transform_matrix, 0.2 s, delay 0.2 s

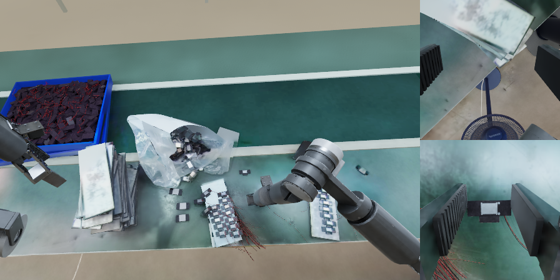R 497 -111 45, 21 4 -98, 18 -98 0, 38. L 470 373 319, -5 -4 -100, -67 -74 6, 75. Camera 297 8 753, 50 6 -86, 3 -100 -5
right matrix: 0.961 0.176 0.214 0.497 0.172 -0.984 0.038 -0.111 0.218 0.001 -0.976 0.045; gripper: 0.038
left matrix: 0.741 -0.669 -0.054 0.470 -0.671 -0.740 -0.037 0.373 -0.015 0.063 -0.998 0.319; gripper: 0.075

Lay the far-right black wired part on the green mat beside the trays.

right matrix: 0.961 0.177 0.214 0.491 0.173 -0.984 0.036 -0.126 0.217 0.002 -0.976 0.017; gripper: 0.034
